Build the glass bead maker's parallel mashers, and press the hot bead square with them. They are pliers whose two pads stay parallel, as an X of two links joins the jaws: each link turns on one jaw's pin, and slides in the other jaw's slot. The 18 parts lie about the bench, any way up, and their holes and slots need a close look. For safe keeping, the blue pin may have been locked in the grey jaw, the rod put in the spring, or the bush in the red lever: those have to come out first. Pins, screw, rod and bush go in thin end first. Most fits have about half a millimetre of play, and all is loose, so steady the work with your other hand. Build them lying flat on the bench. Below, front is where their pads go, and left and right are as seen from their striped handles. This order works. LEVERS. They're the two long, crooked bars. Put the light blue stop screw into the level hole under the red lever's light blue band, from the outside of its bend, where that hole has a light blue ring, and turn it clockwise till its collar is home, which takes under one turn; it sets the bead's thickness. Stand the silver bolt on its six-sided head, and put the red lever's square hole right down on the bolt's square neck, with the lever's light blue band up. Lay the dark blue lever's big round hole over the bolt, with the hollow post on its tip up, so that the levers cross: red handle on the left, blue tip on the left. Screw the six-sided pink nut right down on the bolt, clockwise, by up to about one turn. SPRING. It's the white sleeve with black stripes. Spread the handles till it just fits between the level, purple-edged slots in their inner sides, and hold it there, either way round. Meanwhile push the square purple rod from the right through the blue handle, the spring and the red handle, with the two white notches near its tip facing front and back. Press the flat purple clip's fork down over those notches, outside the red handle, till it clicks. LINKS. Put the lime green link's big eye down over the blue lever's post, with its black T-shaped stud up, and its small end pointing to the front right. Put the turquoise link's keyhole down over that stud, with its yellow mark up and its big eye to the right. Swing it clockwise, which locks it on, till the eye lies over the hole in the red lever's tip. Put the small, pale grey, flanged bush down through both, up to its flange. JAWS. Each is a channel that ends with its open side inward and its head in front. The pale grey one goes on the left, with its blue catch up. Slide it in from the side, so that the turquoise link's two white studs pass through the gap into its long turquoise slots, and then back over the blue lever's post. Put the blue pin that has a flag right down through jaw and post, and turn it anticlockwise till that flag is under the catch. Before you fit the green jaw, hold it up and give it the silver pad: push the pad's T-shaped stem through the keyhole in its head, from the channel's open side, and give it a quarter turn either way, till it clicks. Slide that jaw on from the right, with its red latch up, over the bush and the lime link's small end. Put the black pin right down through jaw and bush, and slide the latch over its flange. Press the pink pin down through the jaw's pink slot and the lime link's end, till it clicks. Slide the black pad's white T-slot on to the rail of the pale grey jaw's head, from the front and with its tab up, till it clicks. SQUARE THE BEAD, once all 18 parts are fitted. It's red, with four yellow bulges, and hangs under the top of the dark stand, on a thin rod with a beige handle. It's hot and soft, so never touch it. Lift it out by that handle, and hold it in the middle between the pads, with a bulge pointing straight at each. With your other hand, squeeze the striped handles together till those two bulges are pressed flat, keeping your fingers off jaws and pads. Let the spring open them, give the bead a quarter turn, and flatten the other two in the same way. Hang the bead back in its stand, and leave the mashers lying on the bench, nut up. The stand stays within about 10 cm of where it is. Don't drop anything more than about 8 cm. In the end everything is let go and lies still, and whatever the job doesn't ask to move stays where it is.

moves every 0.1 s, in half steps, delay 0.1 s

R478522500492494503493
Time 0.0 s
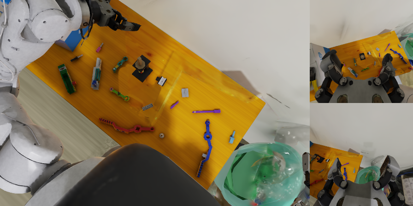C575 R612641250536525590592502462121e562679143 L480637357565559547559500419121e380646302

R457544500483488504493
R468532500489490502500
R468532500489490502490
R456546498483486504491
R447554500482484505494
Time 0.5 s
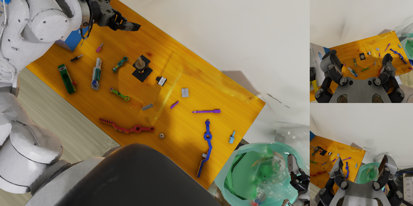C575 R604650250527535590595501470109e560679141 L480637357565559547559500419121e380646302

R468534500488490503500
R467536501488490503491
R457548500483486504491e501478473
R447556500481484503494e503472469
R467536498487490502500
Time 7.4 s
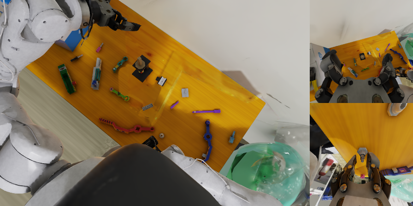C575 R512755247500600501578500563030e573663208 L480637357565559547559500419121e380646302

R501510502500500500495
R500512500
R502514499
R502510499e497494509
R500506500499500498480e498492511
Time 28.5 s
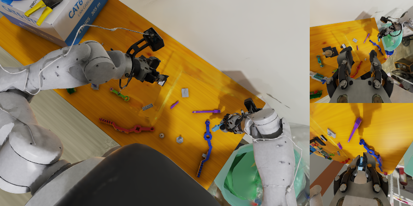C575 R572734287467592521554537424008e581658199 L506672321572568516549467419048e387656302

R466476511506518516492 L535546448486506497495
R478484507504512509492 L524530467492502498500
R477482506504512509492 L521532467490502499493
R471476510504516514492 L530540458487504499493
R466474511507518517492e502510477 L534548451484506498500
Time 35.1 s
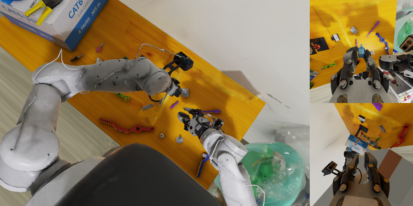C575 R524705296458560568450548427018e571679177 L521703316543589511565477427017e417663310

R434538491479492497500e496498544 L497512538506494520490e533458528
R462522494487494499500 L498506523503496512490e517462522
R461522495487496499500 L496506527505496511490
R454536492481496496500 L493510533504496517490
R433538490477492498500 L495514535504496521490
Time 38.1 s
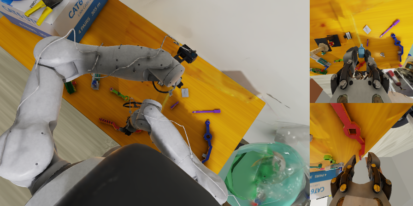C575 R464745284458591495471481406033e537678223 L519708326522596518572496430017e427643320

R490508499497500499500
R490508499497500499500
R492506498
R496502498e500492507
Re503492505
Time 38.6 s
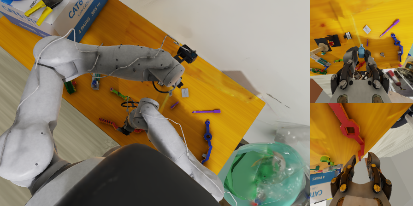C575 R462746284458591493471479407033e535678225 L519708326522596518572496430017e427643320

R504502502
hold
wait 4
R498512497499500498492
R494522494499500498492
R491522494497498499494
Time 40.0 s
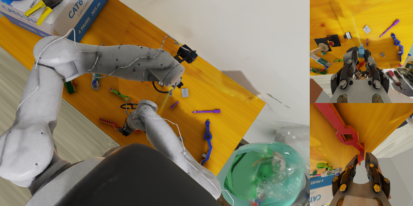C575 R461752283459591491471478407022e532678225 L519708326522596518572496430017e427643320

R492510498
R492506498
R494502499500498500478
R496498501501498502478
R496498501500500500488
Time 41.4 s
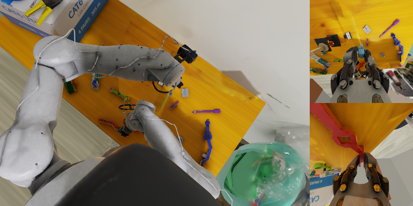C575 R459750282460591492471479407012e533678225 L519708326522596518572496430017e427643320

R521462510516498492490
R537456512529498483490
R539446512535496481490
R539448512535496481490
R538446510537496483490
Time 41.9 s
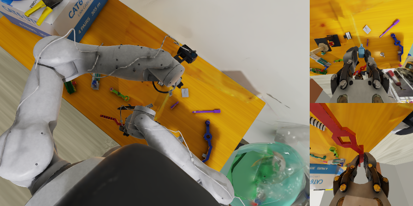C575 R466738285471595511471503404012e543676223 L519708326522596518572496430017e427643320

R538448510535494481490e552470499 Le502488503
R540450509534494482490e552464502 Le502488503
R539450512535492481490
R538454510537492483490
R535456505535490484490
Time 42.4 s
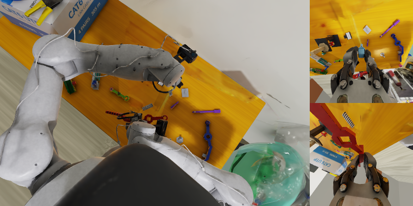C575 R475725288484590541479537410012e554670222 L519708326522596518572497430017e427641320

R534460504533488485490
R532460505534486487490
R531464503534486487490
R531466503534486487490e541470482
R528468503533484488490e540470480
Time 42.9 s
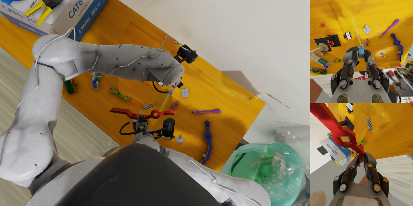C575 R483715290489574566495566425012e564665217 L519708326522596518572496430017e427641320

R530470502532482486490
R529472500532482486490
R529474500532482486490
R526476499530482487490
R526476499530480487490
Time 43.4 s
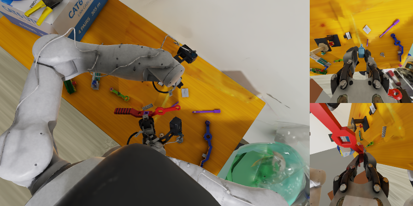C575 R489706291483553583514585449012e574658211 L519708326522596518572496430017e427641320

R526476499530478487490e535478459
R529478500530480487490e533480459
R528480498527480487490 Le501490502
R527480497526478485490 Le501490502
R529480500526478485490
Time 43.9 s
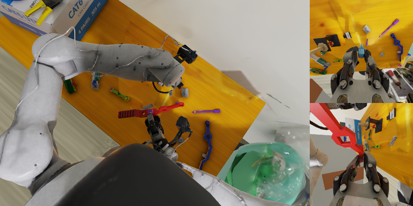C575 R494699291470531590531593479012e582652203 L519708326522596517572496430017e427641321

R529482500526478485490
R529482500527478482490
R527482501525476481490
R527482501524476482490e514478471
R527482501524476482490e513482472
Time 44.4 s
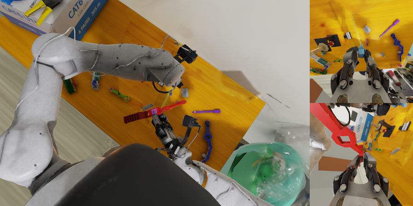C575 R498694290452515586545589510012e586644197 L519708326522596518572496430017e427640321

R527482501524476482490
R526484499523476480490
R526486499523476480490
R524484500521476481490
R519492504513488487490
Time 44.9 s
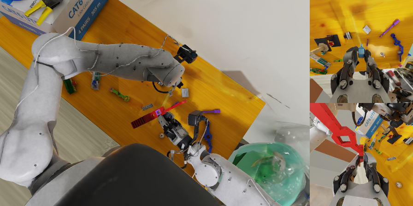C575 R502689289434506575552576540012e589639193 L519708326522596518572496430017e427640321

R518492502511490488490
R512492497513484487490
R517492501512486485490
R511496502506492491490e503498493
R510494501507492493490e501500494
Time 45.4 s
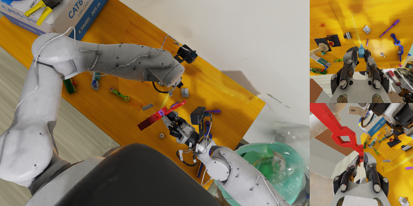C575 R505688288426507566554565553012e589635193 L519708326522596518572496430017e427640321

R512490499511488491490
R514490503512486485490
R512490504511488488490
R507492503506494494490
R504498502
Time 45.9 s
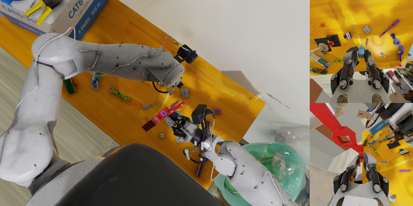C575 R507686288420509559553556563012e589633193 L519708326522596518572496430017e427640321

hold
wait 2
R506492498508490490490
R511486495515478480490
R516484499519476475490
R517486501518476473490
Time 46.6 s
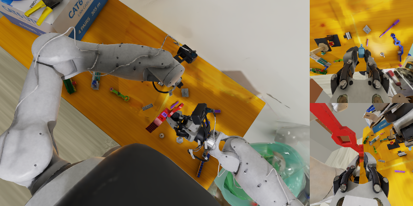C575 R509685286415513551551547573012e589631194 L519708326522596518572496430017e427640321

R516486499515476473490
R516486499515478473490
R515486497517478472490e498484504
R517488496517478472490e498484504
R517486496515478473490
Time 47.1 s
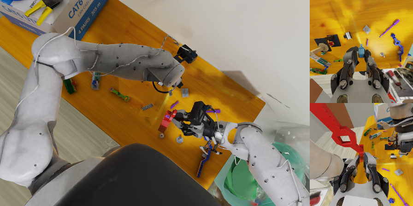C575 R512682285411529534541523588012e588625196 L519708326522596518572496430017e427640321

R515490497514478471490
R513490498516480470490
R514490496515480468490
R513488494513480469490 L502492489484494501490
R511488495513480469490 L504482478469488501490
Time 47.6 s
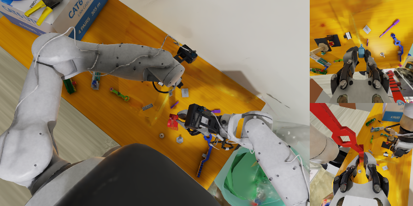C575 R517681283416549522527502596012e587618198 L519708325521596515572495431017e428640321

R513490494514482467490 L509474477467486501490
R512492492514482467490 L509474474467486501490
R510492493514482467490e483448504 L510474476467484501490
R510492493512482468490e480444506 L509476477467484501490e511484502
R513494491511482466490 L508478476467484501490e509480503
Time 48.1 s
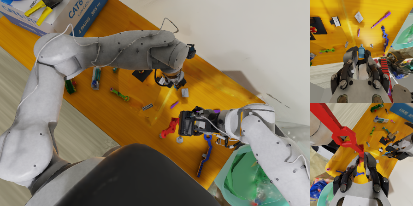C575 R520679281431570517509485598012e584608198 L520702318520597488581477446017e430640321

R513496491513484465490 L507476481471486503490
R512496489513484465490 L505476479468486502490
R511494491513484465490e472442497 L508474476465484502490
R510492493514484467490e466438499 L508478476465484502490
R514494488513484465490 L508478473467486501490e504490502
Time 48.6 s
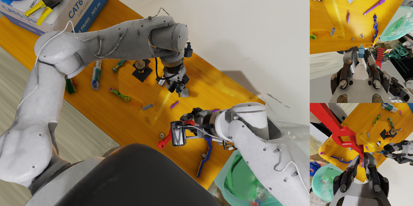C575 R523678279453586517488474596012e579596198 L521695312521590462588465467017e431638321

R515496490513484465490 L507478474465486502490e501486502
R513496491512484463490 L502478482469484504490
R512494492511484466490e457446497 L504478481468484502490
R512494492511482466490e452442496 L505478475465486502490
R517496489512484463490 L506478477465484502490e495490503
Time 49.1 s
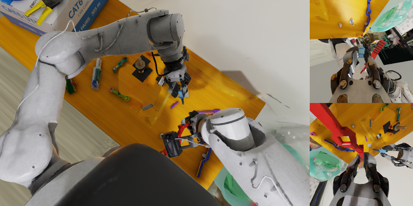C575 R526677277478595522466471589012e571585197 L523688305527574438591459491017e431638321

R515494490513484465490 L503480476468484502490
R507496493507490478490 L501482483469486504490
R502498499503498493490e471476500 L503480479466486503490
Re473476499 L504482478469484504490
R504500499 L503482479469486504490
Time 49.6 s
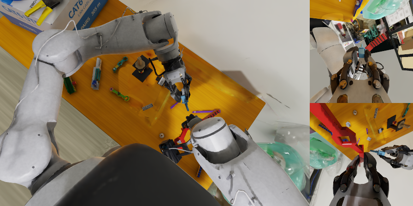C575 R528676276494596528453473584012e564577197 L525681298536551422591462517017e429637321

L500482478471488503490
L501488483475488502490
Re478484500 L499494484481492503490
Re473480499 L499498488489496502490
R504500499 L499496491491496501490
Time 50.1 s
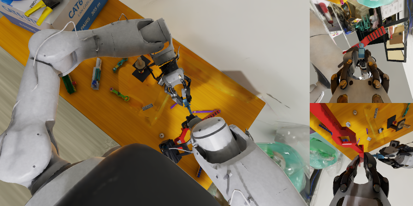C575 R528676276494596528454473584012e561574197 L526677294544534417589470534017e426636321

L502492492488496501490e499482503
L501494490488496501490e502478503
Re477484501 L501496490489496502490
Re474484501 L499494488488496501490
L499496491491496501490
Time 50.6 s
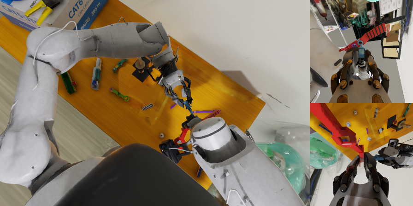C575 R529676276494596528454473584012e558572197 L527675291547526416588474541017e426634322

L499498496e504482502
Le507480503
hold
hold
hold
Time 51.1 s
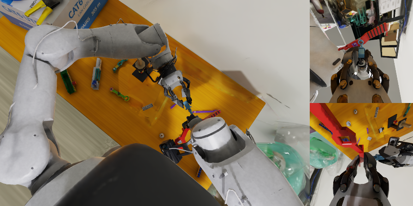C575 R529676276495596528454473584012e557571197 L526675291548524416587476543017e425632322

hold
hold
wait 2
L502502492507498503508
L503506483514494507500
L503502483509496503500
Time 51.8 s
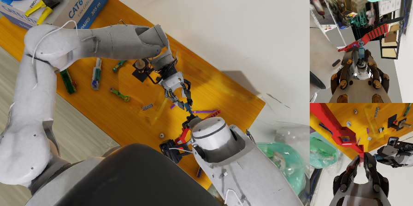C575 R529676276495596528454473584012e556571197 L527676289549528417587476543017e425632322

L506498487e507472503
L508502487e516470502
L506506484
L505506489
L506504491
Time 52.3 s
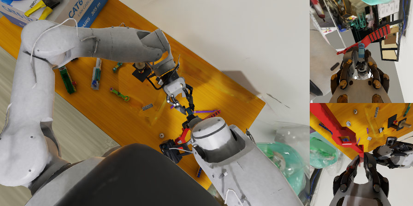C575 R529676276495596528454473584012e556571197 L529676286550530418587475544017e426627322

L506504491e514482500
L507504488e517478501
L503504493
L504504492
L506504491
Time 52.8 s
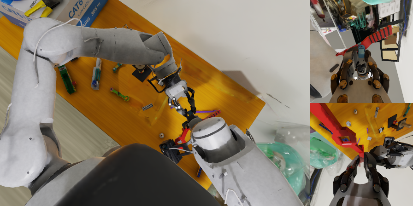C575 R529676276495596528454473584012e556571197 L530677283549530418587475543017e428624323

L503502493e509488499
Le507488500
hold
hold
hold
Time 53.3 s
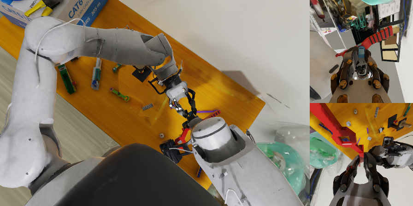C575 R529676276495596528454473584012e556571197 L530677282550530419587475544017e430623322

L504500495
L504502492
L503502493
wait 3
L501500497517508472500
L501500497534516443500
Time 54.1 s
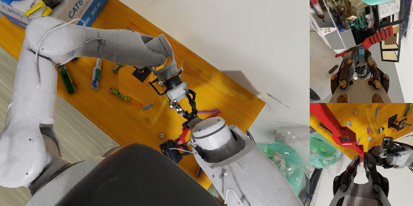C575 R529676276495596527454474585012e556571197 L531677282550530419586470542017e430623322

L499498498537520437500
L499498498537520437500
L499498498537518437500
L499498498535518438500e483526499
L499498498537518437500e484528498
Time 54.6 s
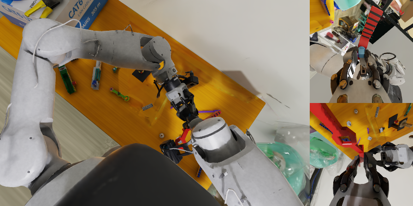C575 R529676276495596527454474585012e556571197 L531678281553529420556418507017e427626323

L500498500536518435500
L500498500535518438500
L502498499537518437500
L502498499537518437500
L502498499535518438500
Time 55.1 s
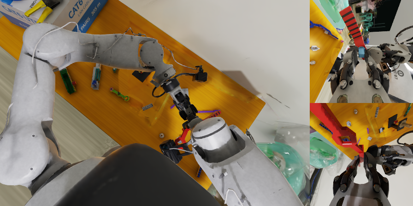C575 R529676276495596527454473584012e556571197 L531678281555525420497405469017e425631322

L502498499537518437500e494536494
L502498499537518437500e493546493
L503498501534518436500
L502498499534518436500
L503498498519510463500
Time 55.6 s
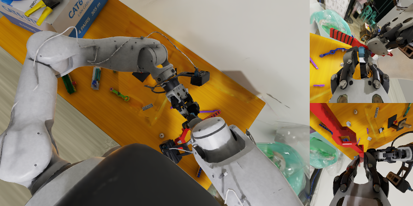C575 R529676276494596528454473584012e556571197 L531679281554521418440441445017e423639321

L504496499501502490500
L502496499
L502496499e501492502
L502498499e502488503
Le502488503
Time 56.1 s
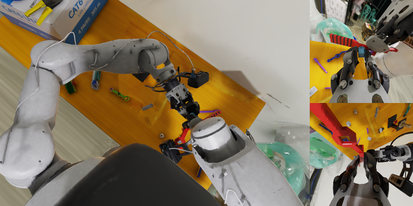C575 R529676276494596528454473584012e556571197 L531679281553520418434450445017e422647319

L502498499e502488503
Le502486503
Le502486503
Le502486503
Le502486503
Le502486503
Le502486503
L502498499500500500514
hold
R502502496
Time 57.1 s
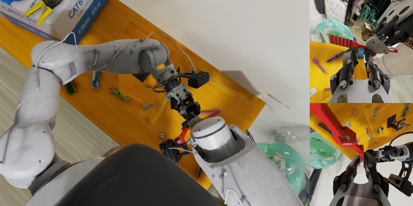C575 R528676277494596528454472584012e556571197 L531678281553519417433449445025e422647319

R504504495 L501502504501498502492
R502502496 L499502503501498502491
R502502496 L498500501500500500494
hold
hold
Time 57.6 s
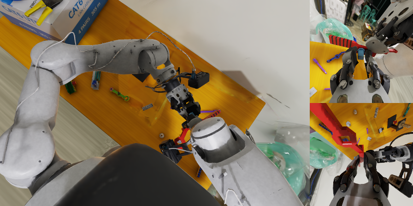C575 R528676276494596528453473584012e556571197 L532678281553519418434449445022e422647319

hold
L500500500497498507507
L498500501494498513507
L497502502491498526505
L498502504488498532500
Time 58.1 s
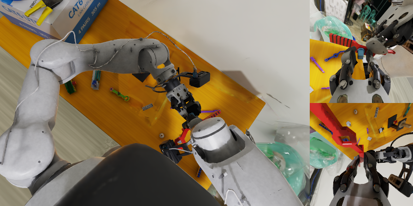C575 R529676276495596528453473584012e556571197 L531678281553520418438442446028e423645319

L498502504488498532500e508498502
L498502501486496533500e506508498
L500498500467486556500
L500500500452480583500
L497504499448478591500
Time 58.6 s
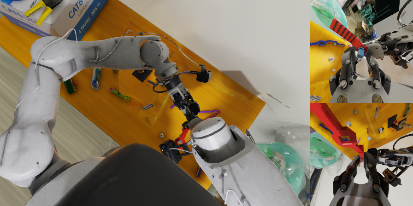C575 R529676276495596528454473584012e556571197 L531678282550524417475412460028e424643320

L499502498448476588500
L499504498449474589500
L497504499449474589500e496508498
L498502501471486551494e496512498
L500498500491498508494
